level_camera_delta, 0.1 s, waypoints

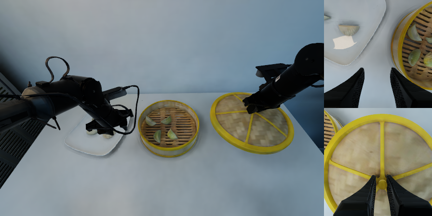R 287 356 322, -6 95 30, 99 1 17, 18. L -170 410 293, 7 98 21, 95 -13 27, 43. Camera 549, -3 73 69, 100 4 0

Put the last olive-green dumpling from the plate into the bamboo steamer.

R461507510500498499482 L462497498507500503499
